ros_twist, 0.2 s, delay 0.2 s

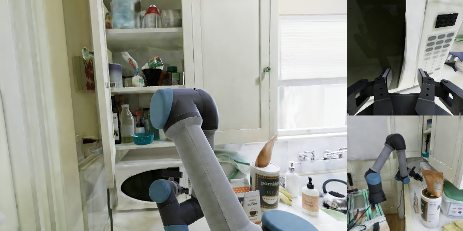R 510 -9 130, 60 -65 -47, -73 -68 0, 45. Camera -184 412 575, 86 -51 -8, -51 -86 -4

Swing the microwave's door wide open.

twist: {linear: {x: 0.002, y: -0.002, z: 0.000}, angular: {x: 0.00, y: 0.00, z: 0.00}}
gripper: {position: 0.027}
